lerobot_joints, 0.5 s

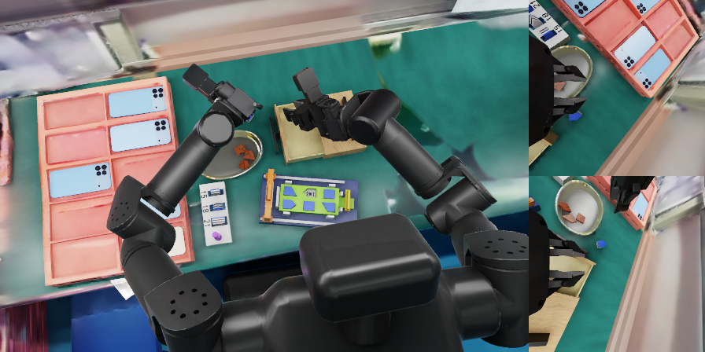R joints -33 -19 38 -94 -54 62 -22, 520 -25 119, 53 36 -77, 49 -87 -7, 29. L joints -47 29 -59 -84 119 0 89, 523 183 124, 24 25 -94, 72 -70 -1, 33. Camera 65 122 1175, 25 -4 -97, -14 -99 0
{"right_j1.pos": -32.5, "right_j2.pos": -19.2, "right_j3.pos": 38.0, "right_j4.pos": -94.5, "right_j5.pos": -53.9, "right_j6.pos": 62.4, "right_j7.pos": -22.2, "right_grip.pos": 28, "left_j1.pos": -46.7, "left_j2.pos": 29.4, "left_j3.pos": -59.1, "left_j4.pos": -84.2, "left_j5.pos": 118.5, "left_j6.pos": -0.1, "left_j7.pos": 89.4, "left_grip.pos": 31}

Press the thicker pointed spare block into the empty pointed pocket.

{"right_j1.pos": -41.0, "right_j2.pos": -8.9, "right_j3.pos": 55.9, "right_j4.pos": -67.7, "right_j5.pos": -35.6, "right_j6.pos": 35.5, "right_j7.pos": -0.5, "right_grip.pos": 32, "left_j1.pos": -48.9, "left_j2.pos": 33.4, "left_j3.pos": -62.6, "left_j4.pos": -87.9, "left_j5.pos": 122.6, "left_j6.pos": -2.3, "left_j7.pos": 89.1, "left_grip.pos": 31}
